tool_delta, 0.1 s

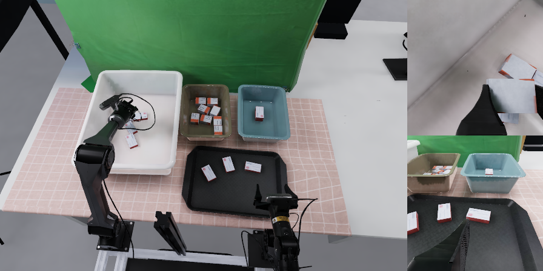R 260 890 298, 1 31 95, 100 -1 0, 100. L -366 939 635, -37 85 37, 74 3 67, 52. Camera 1029, 1 86 51, 100 -1 0

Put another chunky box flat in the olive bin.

R500500500500500500500 L496566442487505521483
